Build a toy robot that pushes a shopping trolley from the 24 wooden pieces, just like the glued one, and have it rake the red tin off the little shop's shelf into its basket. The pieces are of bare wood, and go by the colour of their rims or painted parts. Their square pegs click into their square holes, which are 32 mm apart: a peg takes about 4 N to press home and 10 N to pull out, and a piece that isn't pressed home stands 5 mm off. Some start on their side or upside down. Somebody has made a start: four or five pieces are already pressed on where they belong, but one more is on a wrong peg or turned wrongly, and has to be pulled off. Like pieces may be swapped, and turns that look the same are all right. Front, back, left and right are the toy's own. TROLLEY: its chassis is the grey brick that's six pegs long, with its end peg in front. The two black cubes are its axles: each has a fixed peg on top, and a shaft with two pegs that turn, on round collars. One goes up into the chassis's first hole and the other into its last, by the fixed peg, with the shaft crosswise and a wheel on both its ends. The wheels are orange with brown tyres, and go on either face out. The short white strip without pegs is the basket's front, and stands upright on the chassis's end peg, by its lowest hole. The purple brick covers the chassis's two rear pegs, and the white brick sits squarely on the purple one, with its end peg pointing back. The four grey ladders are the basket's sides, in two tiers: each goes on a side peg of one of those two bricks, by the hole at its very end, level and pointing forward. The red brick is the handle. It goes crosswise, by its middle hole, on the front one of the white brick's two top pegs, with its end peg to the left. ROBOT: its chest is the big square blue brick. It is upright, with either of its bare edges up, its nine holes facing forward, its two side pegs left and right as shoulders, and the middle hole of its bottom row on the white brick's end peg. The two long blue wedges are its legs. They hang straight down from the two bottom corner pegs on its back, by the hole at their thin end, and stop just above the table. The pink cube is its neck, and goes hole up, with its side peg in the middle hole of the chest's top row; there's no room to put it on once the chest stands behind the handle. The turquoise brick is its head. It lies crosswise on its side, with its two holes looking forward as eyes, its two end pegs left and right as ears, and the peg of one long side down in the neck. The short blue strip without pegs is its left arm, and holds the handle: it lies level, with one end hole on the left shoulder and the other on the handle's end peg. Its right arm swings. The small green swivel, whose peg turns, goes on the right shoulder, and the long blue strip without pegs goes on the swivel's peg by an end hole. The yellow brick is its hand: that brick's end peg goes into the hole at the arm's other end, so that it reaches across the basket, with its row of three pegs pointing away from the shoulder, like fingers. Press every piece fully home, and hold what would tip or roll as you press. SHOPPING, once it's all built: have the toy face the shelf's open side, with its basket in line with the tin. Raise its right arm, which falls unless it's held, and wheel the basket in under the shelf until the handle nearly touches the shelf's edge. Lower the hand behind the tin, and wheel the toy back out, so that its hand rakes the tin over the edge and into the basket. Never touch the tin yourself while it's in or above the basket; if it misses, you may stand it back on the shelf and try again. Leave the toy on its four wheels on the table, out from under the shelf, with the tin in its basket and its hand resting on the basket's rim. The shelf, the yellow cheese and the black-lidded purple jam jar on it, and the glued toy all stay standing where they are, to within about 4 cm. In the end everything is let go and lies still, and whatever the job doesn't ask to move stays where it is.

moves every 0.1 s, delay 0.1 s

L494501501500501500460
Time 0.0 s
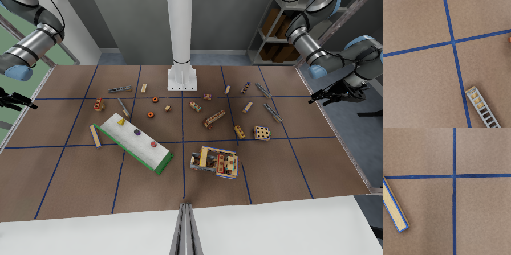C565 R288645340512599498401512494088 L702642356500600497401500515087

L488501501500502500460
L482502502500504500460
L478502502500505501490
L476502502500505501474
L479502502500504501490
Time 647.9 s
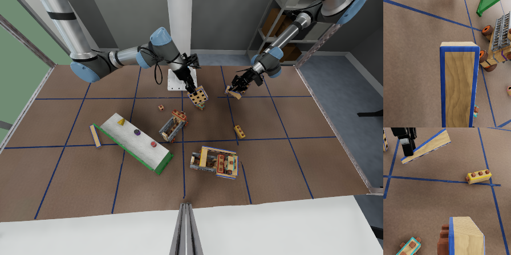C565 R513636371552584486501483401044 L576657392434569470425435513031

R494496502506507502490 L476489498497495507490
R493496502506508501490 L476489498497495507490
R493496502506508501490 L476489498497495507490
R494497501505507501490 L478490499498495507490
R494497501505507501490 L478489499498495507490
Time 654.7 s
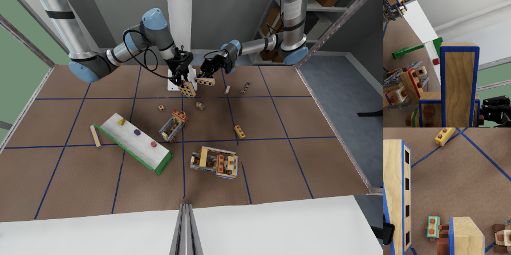C565 R498629379536593495448516416044 L515625385429523433464407506031

L488489490
L492494492500499501490
L494496494
L496498495
L497500495
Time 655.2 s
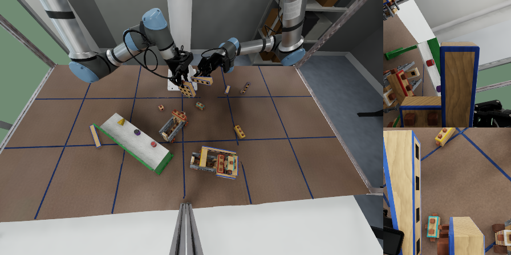C565 R498629379536593495448516416044 L512622383429522433465406506031

L497500496
L497500496
L498500497
L498501497
L498501497
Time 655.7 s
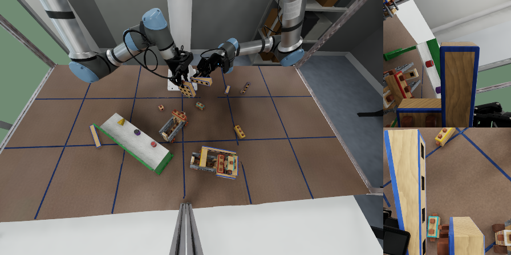C565 R498629379536593495448516416044 L511622381429522433465406506031

L498501497
L498501497
L498501497
L498501496
L498501496
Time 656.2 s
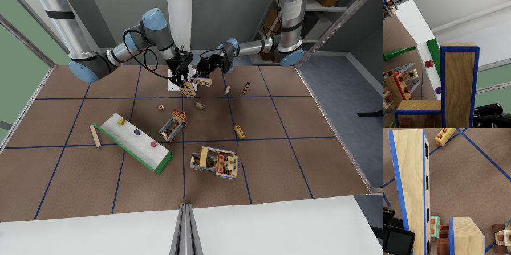C565 R498629379536593495448516416044 L510622380429522433465406506031

L498501496
L499501497
L499501498
hold
hold
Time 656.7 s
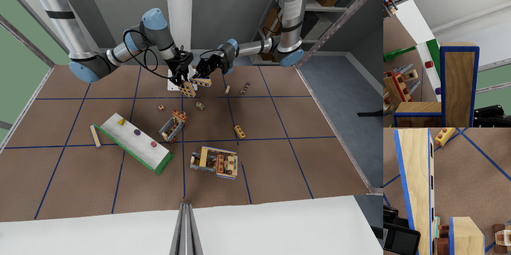C565 R498629379536593495448516416044 L510622379429522433465406506031

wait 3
L500501500
L500501499
L499501498
L499500497
L498500497
L498500497
L498500497
L498500497
